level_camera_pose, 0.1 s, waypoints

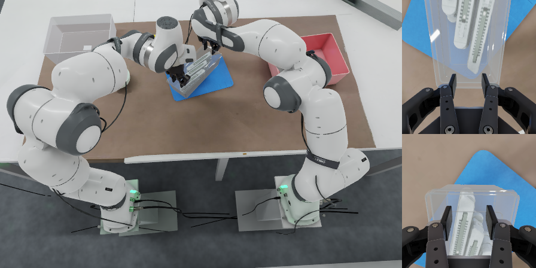R 26 939 810, 1 100 -2, 79 -2 -61, 45. L -120 932 621, 0 100 0, 78 0 -63, 45. Camera 1026, -2 93 37, 100 2 0
R506735453501600498579498439045 L470733405500600500578500437045

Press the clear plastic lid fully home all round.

R507738451500600500578500437045 L471738407499600500578501437045
